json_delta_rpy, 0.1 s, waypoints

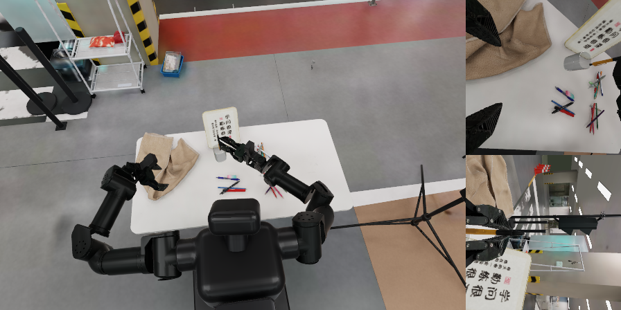R 605 26 217, 67 74 -5, 74 -67 -1, 10. L 445 312 169, 22 -53 -82, -93 -38 0, 95. Camera -156 10 1437, 48 -3 -88, -11 -99 -2

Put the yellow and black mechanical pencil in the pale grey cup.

{"right": {"position": {"x": 5.8, "y": 0.7, "z": -4.6}, "rotation": {"roll": 1.6, "pitch": -0.1, "yaw": -1.1}, "grip": 0.00}, "left": {"position": {"x": 0.0, "y": -0.7, "z": 0.1}, "rotation": {"roll": 0.0, "pitch": 0.2, "yaw": 0.2}}}
